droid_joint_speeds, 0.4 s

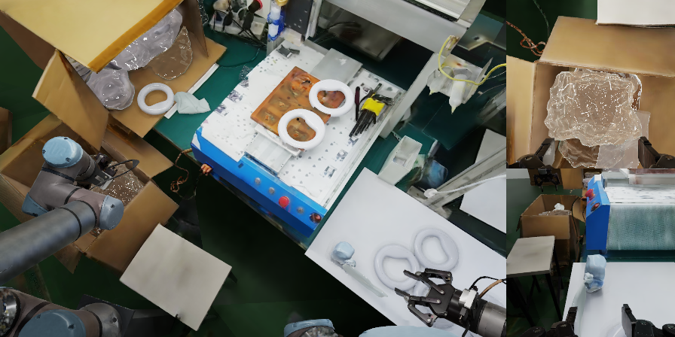R joints 21 -84 121 -83 -59 29, 351 -461 133, 26 74 -62, 94 -34 -1, 49. L joints 90 -84 136 -147 -77 -76, 407 498 44, 9 23 -97, -97 23 -4, 87. Camera 186 -100 994, 39 11 -91, 28 -96 0

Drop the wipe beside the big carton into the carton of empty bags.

[0.00, 0.00, 0.00, 0.00, 0.00, 0.00, 0.44, 0.00, 0.00, 0.00, 0.01, 0.00, -0.01, 0.00]
